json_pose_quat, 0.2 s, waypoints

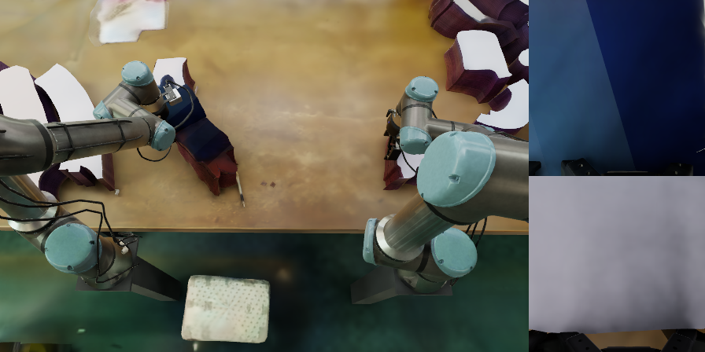R 389 -412 49, 0 0 -100, -99 12 0, 87. L 445 339 43, 0 0 -100, -85 -53 0, 88. Camera -194 -20 1095, 41 2 -91, 1 -100 -1
{"right": {"position": [0.389, -0.412, 0.049], "rotation": [0.001, 0.664, -0.747, 0.000], "gripper": 0.087}, "left": {"position": [0.445, 0.339, 0.043], "rotation": [0.001, 0.875, -0.484, 0.002], "gripper": 0.088}}

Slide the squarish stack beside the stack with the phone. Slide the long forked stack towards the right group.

{"right": {"position": [0.384, -0.425, 0.048], "rotation": [0.002, 0.665, -0.746, -0.001]}, "left": {"position": [0.456, 0.317, 0.043], "rotation": [0.001, 0.873, -0.487, 0.002]}}
